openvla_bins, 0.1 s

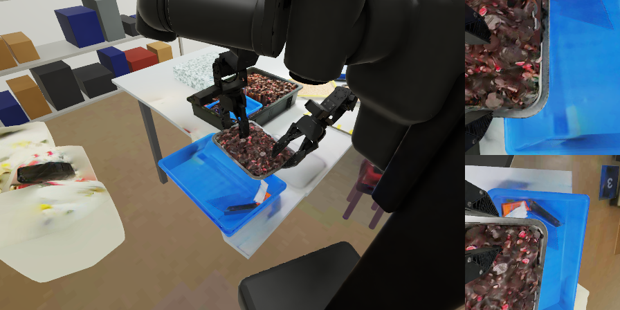R 141 13 792, -63 70 33, -58 -71 40, 41. L 9 -67 896, 7 80 59, -59 -45 67, 82. Camera 657, 0 -74 -67

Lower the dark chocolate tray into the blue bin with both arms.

120 131 125 129 127 128 91 120 131 125 128 128 128 188
